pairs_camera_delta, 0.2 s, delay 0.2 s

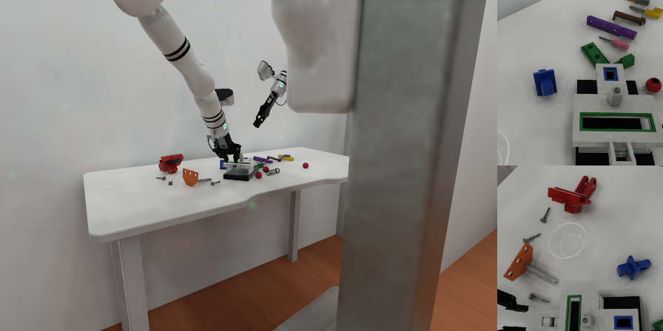R 33 -163 1003, -52 85 3, 19 8 98, 22. L -59 -22 855, 18 56 80, 97 4 -25, 26. Camera 273, 0 -97 -24

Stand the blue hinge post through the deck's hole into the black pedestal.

R: position x=+13 y=+1 z=-3 rotation rx=+0.2 ry=+0.1 rz=-0.1 grip=+1 | L: position x=-17 y=-47 z=+37 rotation rx=-5.7 ry=-5.3 rz=+0.6 grip=+1
